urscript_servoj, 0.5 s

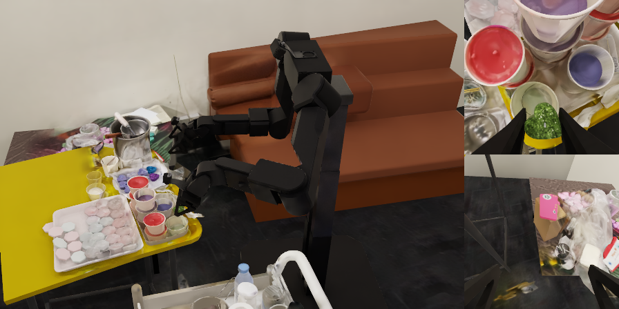R joints -5 8 0 -86 -1 0 35, 602 -267 -58, 83 -9 -56, -2 -99 13, 99. L joints 47 -64 -66 108 73 34 -47, 567 338 84, 53 -5 -84, -13 -99 -2, 36. Torso joints 13. Base. Camera 511 1689 1216, -7 -82 -56, -100 9 0
servoj([-0.0892, 0.1365, -0.0001, -1.4995, -0.0090, -0.0064, 0.6138]) # right
rq_move(2) # right
servoj([0.8210, -1.1147, -1.1587, 1.8802, 1.2771, 0.5921, -0.8186]) # left
rq_move(163) # left
set_torso([0.013])
set_base([0.000, 0.000, 0.0000])

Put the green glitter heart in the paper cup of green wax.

servoj([0.7873, -1.1477, -1.1375, 1.8953, 1.3074, 0.6410, -0.7729]) # left
rq_move(190) # left
set_base([0.000, 0.000, 0.0004])
